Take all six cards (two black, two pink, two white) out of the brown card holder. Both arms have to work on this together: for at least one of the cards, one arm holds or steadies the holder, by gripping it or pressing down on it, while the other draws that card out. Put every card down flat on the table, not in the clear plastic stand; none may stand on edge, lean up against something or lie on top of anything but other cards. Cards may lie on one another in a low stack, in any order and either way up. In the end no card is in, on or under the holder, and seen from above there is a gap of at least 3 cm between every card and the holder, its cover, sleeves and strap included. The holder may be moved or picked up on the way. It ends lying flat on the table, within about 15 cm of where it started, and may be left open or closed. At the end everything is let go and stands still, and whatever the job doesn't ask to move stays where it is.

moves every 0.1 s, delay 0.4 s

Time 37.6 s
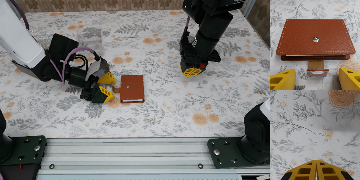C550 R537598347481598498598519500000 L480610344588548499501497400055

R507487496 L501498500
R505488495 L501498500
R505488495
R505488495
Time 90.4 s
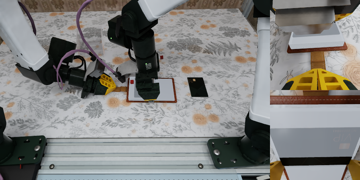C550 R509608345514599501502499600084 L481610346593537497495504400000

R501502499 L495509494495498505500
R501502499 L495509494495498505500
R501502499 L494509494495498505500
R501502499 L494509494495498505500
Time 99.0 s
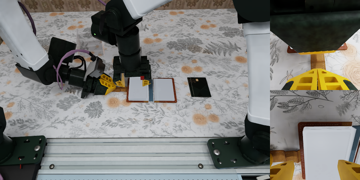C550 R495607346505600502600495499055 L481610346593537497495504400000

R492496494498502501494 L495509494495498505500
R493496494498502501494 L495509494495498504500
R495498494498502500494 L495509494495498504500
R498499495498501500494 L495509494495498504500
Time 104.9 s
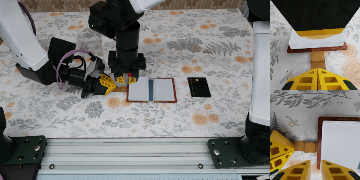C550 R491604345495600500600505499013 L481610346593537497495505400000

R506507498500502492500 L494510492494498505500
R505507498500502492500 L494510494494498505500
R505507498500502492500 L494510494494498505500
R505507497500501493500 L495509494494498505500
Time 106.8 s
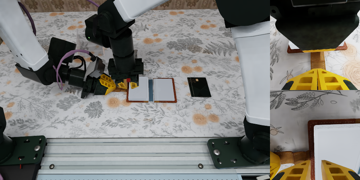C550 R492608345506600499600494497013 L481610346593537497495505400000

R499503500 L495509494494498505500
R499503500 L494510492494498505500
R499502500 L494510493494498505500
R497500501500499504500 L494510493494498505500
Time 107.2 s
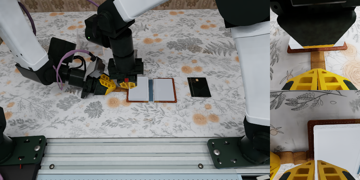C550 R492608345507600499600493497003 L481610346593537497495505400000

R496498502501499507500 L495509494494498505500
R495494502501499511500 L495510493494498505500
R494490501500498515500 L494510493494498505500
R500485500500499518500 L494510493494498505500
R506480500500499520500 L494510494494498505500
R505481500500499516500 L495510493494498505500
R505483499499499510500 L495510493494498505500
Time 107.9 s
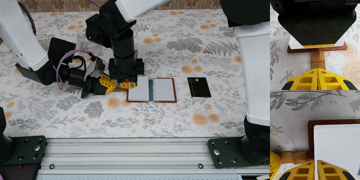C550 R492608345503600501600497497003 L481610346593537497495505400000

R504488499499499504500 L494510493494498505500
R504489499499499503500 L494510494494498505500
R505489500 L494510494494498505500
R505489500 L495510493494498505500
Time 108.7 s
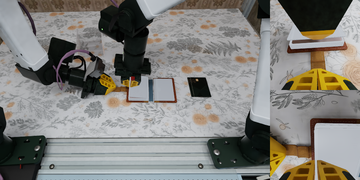C550 R493606345486599500599514497003 L481610346593537497495505400000

R503500499 L495509494494498505500
R502500499 L495510493494498505500
L494510493494498505500
L494510493494498505500
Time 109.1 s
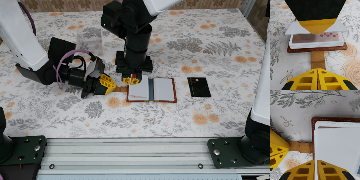C550 R493603345484599500599516498003 L481610346593537497495505400000

L494510493494498505500
R495490501501498514500 L494510493494498505500
R488480503502496530500 L495510493494498505500
R492474503502495540500 L495510494494498505500
R493472503503495543500 L495510494494498505500
R495474503503494544500 L494510494494498505500
R498474503504494545500 L494510493494498505500
R501477502504494543500 L494510493494498505500
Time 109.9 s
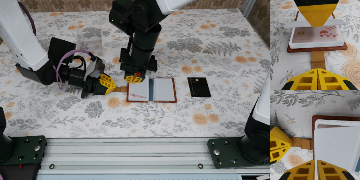C550 R495599345466594500594534498003 L481610346593537497495505400000

R503479502505494541500 L494510492494498505500
R505484501505494536500 L494510493494498505500
R507488499504494532500 L495510493494498505500
R510493498504495526500 L495509494494498505500
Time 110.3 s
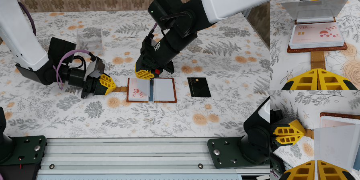C550 R500595345437577501577563498003 L481610346593537497495505400000

R513497497502496521500 L495510493494498505500
R513501496501496515500 L494510494494498505500
R514504496500497510500 L494510493494498505500
R512506496500497507500 L494510493494498505500
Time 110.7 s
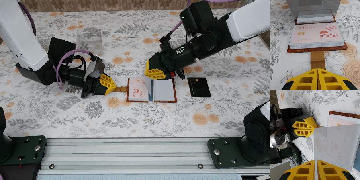C550 R505592345415553502553585498003 L481610346593537497495505400000

R512507496499498505500 L494510493494498505500
R508506497498498503500 L495510494494498505500
R505505497498498502500 L495510493494498505500
R501503498499498502500 L495510493494498505500
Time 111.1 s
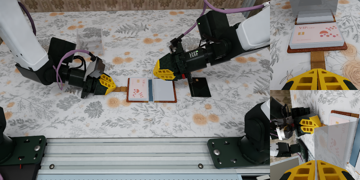C550 R511591344409541503541591498002 L481610346593537497495505400000

R500501500 L494510493494498505500
R499500500500498502529 L494510494494498505500
R498500500500498502529 L494510494494498505500
R497499502501498503516 L494510493494498505500
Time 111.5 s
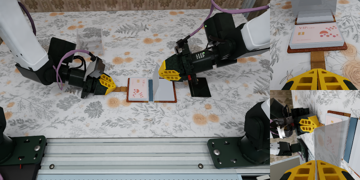C550 R515592344408540504540592498002 L481610346593537497495505400000

R496498504502498503500 L494510492494498505500
R496497504503498503500 L495510492494498505500
R496498504503498503500 L495510493494498505500
R504506499498499488520 L495509494494498505500
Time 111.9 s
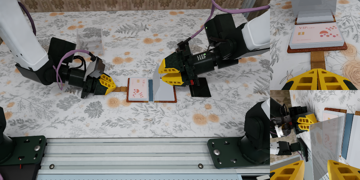C550 R516593343409541503541591495030 L481610346593537497495505400000

R512514494494500473520 L495509494494498505500
R514511497495502460511 L494510494494498505500
R513506498498501453500 L494510494494498505500
R510504499500501452500 L494510493494498505500
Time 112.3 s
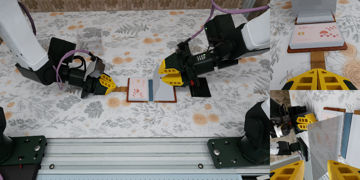C550 R516594343409542502542591494039 L481610346593537497495505400000

R512506501500502452500 L494510492494498505500
R516511500500503455500 L494510492494498505500
R520515501499503458500 L495510493494498505500
R528519501499503462500 L495509494494498505500
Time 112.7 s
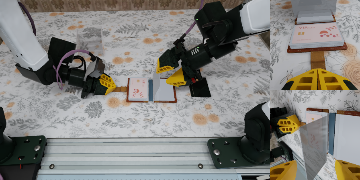C550 R516594344430572500572569496049 L481610346593537497495505400000

R534518502500503466500 L495509494494498505500
R537518502501503471500 L494510494494498505500
R536519503502503475500 L494510494494498505500
R532518501501502478500 L494510493494498505500
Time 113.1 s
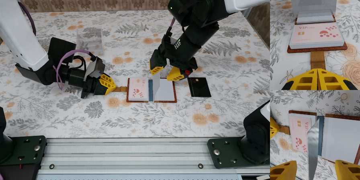C550 R517597344461592500592539500049 L481610346593537497495505400000

R530518498500502481500 L494510492494498505500
R524509494497502485500 L494510492494498505500
R519500490496502488500 L495510493494498505500
R507486491496503491500 L495509494494498504500
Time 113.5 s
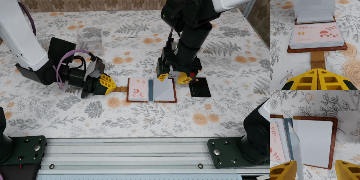C550 R525602345480598500598520498049 L481610346593537497495505400000

R498474495498505492500 L495509494494498504500
R475472502501506493460 L495509494494498505500
R458476504502506493460 L495509494494498505500
R445493503501505491469 L495509494494498505500
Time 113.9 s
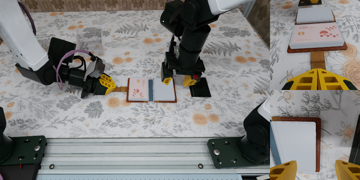C550 R529604344490599498599510498049 L481610346593537497495505400000

R441506502501506490490 L494510493494498505500
R445517502501505490500 L494510493494498505500
R450520502502505492500 L494510493494498505500
R468520503502504493500 L494510493494498505500
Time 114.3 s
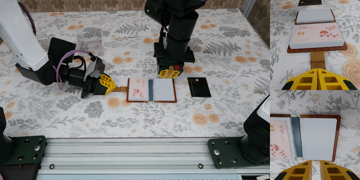C550 R515596345491600499600509499001 L481610346593537497495505400000

R481518502503504494500 L495510493494498505500
R492511503503504495500 L495510493494498505500
R495505505504503496500 L495510493494498505500
R495501507505503498500 L494510494494498505500
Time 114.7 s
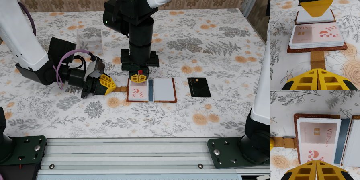C550 R496602344496600497600504500000 L481610346593537497495505400000

R497500506505503498500 L494509494494498505500
R498500505504503497500 L494510494494498505500
R498500505504502497500 L494510492494498505500
R498500504504502498500 L495510492494498505500
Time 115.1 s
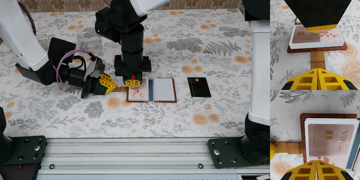C550 R495605344498600495600502500000 L481610346593537497495505400000

R500501502502501498500 L495510493494498505500
R501501501 L495509494494498504500
R501501500 L494509494494498505500
L494509494494498505500
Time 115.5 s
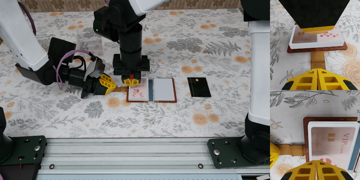C550 R494605345499600499600501498000 L481610346593537497495505400000

L495509493494498505500
L495510493494498505500
R500505499 L495510493494498505500
R501511499 L494509494494498505500
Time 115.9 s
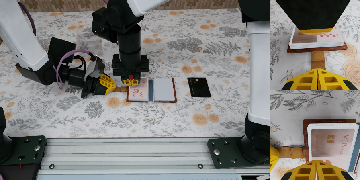C550 R494605345500600500600500497000 L481610346593537497495505400000

R501514499 L494510494494498505500
R501517499 L494510493494498505500
R503515498 L494510492494498505500
R504511497 L494510492494498505500
R508508497 L495509493494498505500
R512507496 L495509494494498504500
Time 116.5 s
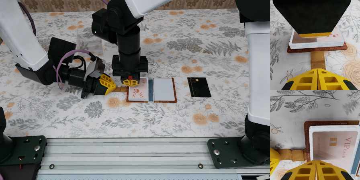C550 R494607346500600500600500497000 L481610346593537497495505400000

R516506496 L495509494494498504500
R519506495 L495509494494498505500
R522506494 L495509494494498504500
R526506493498499497500 L495509494494498505500
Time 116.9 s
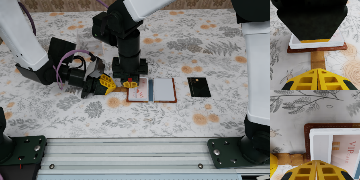C550 R494609346500600500600500497000 L481610346593537497495505400000

R529506492497499496500 L494510493494498505500
R530507492496499495500 L495510493494498505500
R529507492496499495500 L494510493494498505500
R528507492496499495500 L495509494494498505500
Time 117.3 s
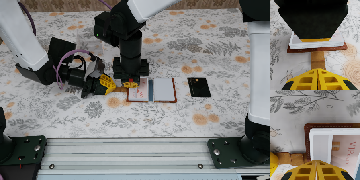C550 R494609346496600503600504497000 L481610346593537497495505400000

R529507492496499495500 L494509494494498505500
R529507492496499495500 L495510493494498505500
R527507492496499495500 L494510493494498505500
R524507492496498495500 L494510493494498505500
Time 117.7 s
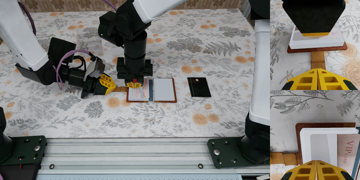C550 R496609346496600503600504497000 L481610346593537497495505400000

R522507492496498495500 L494510493494498505500
R521506492496498495500 L495510493494498505500
R521506492496499495500 L495510493494498505500
R521506492496499495500 L494510493494498505500
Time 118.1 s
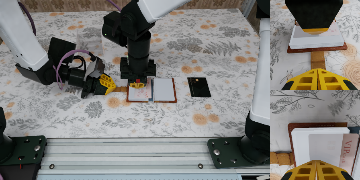C550 R499609345496600503600504496000 L481610346593537497495505400000

R520506492496499495500 L494510494494498505500
R518506492496499495500 L495509494494498505500
R517506492496499496500 L495510493494498505500
R515506493497499496500 L494510492494498505500
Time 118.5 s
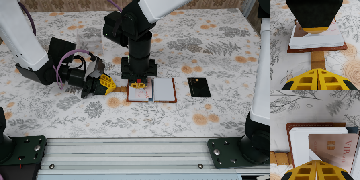C550 R500609345496600503600504497000 L481610346593537497495505400000

R513506493497500496500 L494510493494498505500
R512506493497500496500 L494509494494498505500
R510506494497500496500 L495509494494498505500
R510506494497500496500 L495510493494498505500
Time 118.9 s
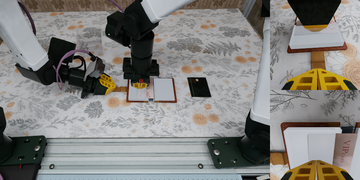C550 R501609345497600503600503498000 L481610346593537497495505400000

R510506494497500496500 L494510493494498505500
R510506494497500496500 L494510493494498505500
R510506494497500496500 L494510494494498505500
R510506494497500496500 L495510493494498505500
R510506494497500496500 L494510493494498505500
R510506494497500496500 L494510493494498505500
R510506494497500496500 L494510494494498505500
R510506494497500496500 L495510493494498505500
R506499496497500496500 L495510493494498505500
R502492498497500496500 L495510493494498505500
R503486498497500496540 L494510494494498505500
R502480500498500497540 L494510494494498505500
R497480505500487500540 L494510493494498505500
R496481507501475501540 L495510492494498505500
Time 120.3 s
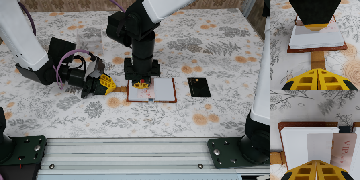C550 R502608345498600501600502498000 L481610346593537497495505400000

R497483507500457501540 L494510492494498505500
R498484507500444501528 L495510493494498505500
R499486508499431501512 L495509495494498505500
R501489508499422500505 L495509494494498505500
